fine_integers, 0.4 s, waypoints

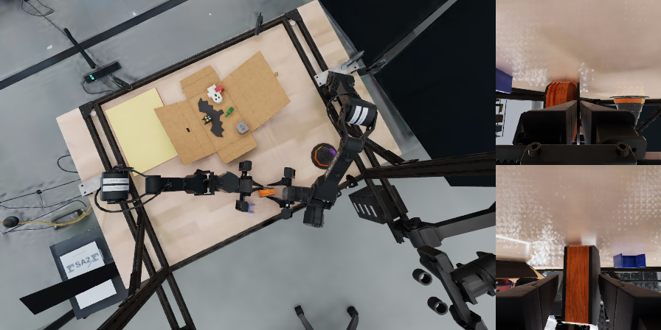R -261 -58 37, 45 76 -48, -86 51 -1, 39. L -231 -29 32, -45 -76 -48, 86 -50 -1, 3. Camera -201 4 871, 8 -3 -100, -43 -90 -1
-26104,-5762,3651,-10639,18450,6223,3947,-23067,-2944,3227,20236,11726,-12144,279

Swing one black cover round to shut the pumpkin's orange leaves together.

-26125,-5757,3656,-10625,18460,6243,3666,-23093,-2947,3236,20228,11729,-12141,1520
